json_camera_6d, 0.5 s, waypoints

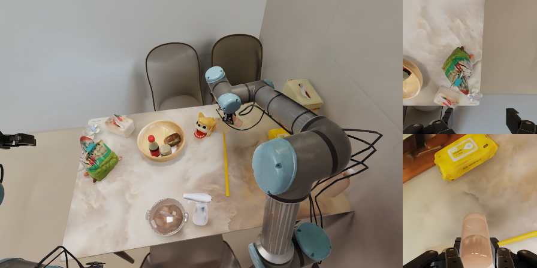R 156 -74 1098, 34 51 79, -29 86 -43, 41. L -574 32 702, -8 13 99, -99 12 -9, 73. Camera 1020, 0 -62 -78
{"right": {"position": [0.156, -0.074, 1.098], "rotation": [0.896, 0.084, -0.435, -0.289, 0.855, -0.430], "gripper": 0.041}, "left": {"position": [-0.574, 0.032, 0.702], "rotation": [0.136, 0.984, -0.119, -0.988, 0.125, -0.093], "gripper": 0.073}}

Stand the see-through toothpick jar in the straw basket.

{"right": {"position": [0.096, -0.105, 1.069], "rotation": [0.896, 0.283, -0.343, -0.411, 0.823, -0.393], "gripper": 0.001}, "left": {"position": [-0.574, 0.032, 0.702], "rotation": [0.136, 0.983, -0.125, -0.988, 0.126, -0.086], "gripper": 0.073}}
